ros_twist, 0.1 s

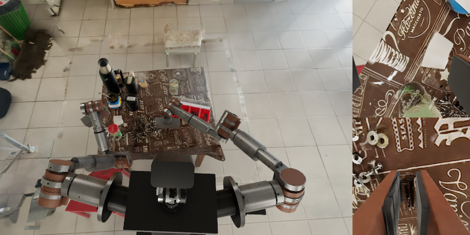R 457 50 44, 15 1 -99, 1 -100 -1, 11. L 457 457 130, 27 3 -96, 61 -78 14, 72. Camera -128 -4 1332, 46 0 -89, 3 -100 2

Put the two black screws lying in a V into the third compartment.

right_twist: {linear: {x: 0.048, y: -0.079, z: 0.114}, angular: {x: 0.00, y: 0.00, z: 0.00}}
right_gripper: {position: 0.000}
left_twist: {linear: {x: 0.000, y: 0.000, z: 0.000}, angular: {x: 0.00, y: 0.00, z: 0.00}}
left_gripper: {position: 0.072}
